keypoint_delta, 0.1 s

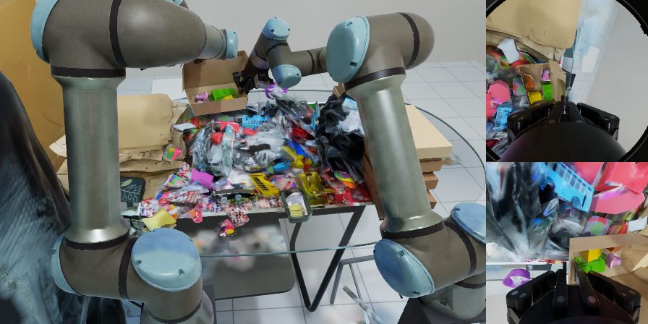R 5 637 1259, -32 85 43, -93 -20 -30, 16. L -134 499 1228, 19 75 63, -24 -58 78, 3. Camera 784, 0 61 80, 100 0 0

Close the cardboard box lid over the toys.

R511478491494499497503500500 L500500500501503497499497503
